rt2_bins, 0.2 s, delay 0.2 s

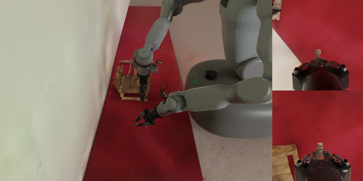R 475 -18 86, 0 0 -100, 21 98 0, 20. L 512 185 68, 66 -22 -72, -47 63 -62, 20. Camera 485 1060 920, 2 -81 -58, -100 -3 0

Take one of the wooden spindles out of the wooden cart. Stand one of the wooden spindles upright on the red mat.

0 125 133 119 129 129 122 255 129 126 126 151 123 111 255
